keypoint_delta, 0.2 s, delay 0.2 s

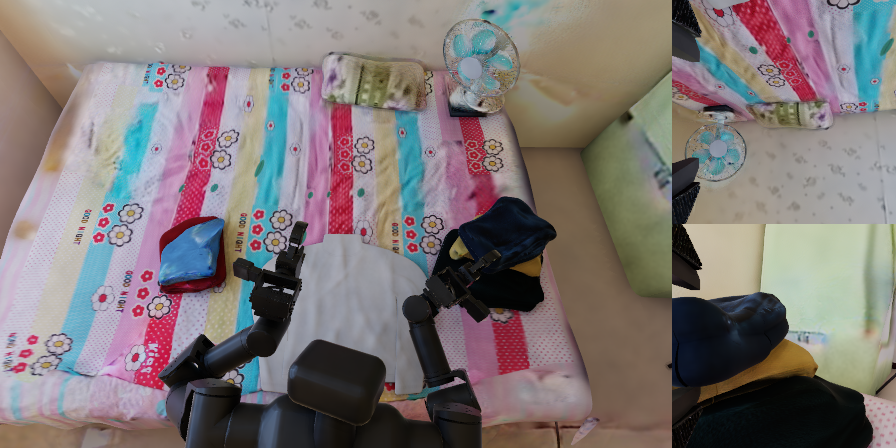R 523 1140 507, 81 27 52, -23 96 -13, 81. L -66 968 508, 26 34 91, 10 -94 32, 82. Camera 1325, 2 87 49, 100 -2 0

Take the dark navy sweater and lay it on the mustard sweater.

R500499500502494501501503501 L500500500500496502499504498
